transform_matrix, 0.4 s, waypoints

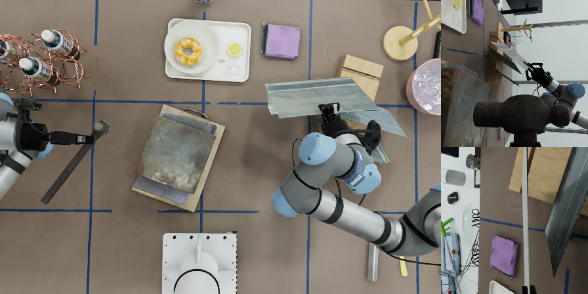R 541 -375 254, 66 7 -75, -75 -6 -66, 5. L 441 289 335, -5 -98 -17, -3 -17 98, 22. Camera 379 -41 1300, 4 -3 -100, 0 -100 2
right matrix: 0.090 -0.750 0.655 0.541 -0.996 -0.061 0.067 -0.375 -0.010 -0.659 -0.752 0.254; gripper: 0.005
left matrix: 0.999 -0.026 -0.045 0.441 -0.049 -0.173 -0.984 0.289 0.018 0.985 -0.174 0.335; gripper: 0.022

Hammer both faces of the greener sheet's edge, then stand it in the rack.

right matrix: -0.263 -0.825 0.499 0.589 -0.965 0.231 -0.125 -0.489 -0.012 -0.515 -0.857 0.249; gripper: 0.000
left matrix: 0.999 -0.026 -0.046 0.441 -0.049 -0.172 -0.984 0.289 0.017 0.985 -0.173 0.335; gripper: 0.000
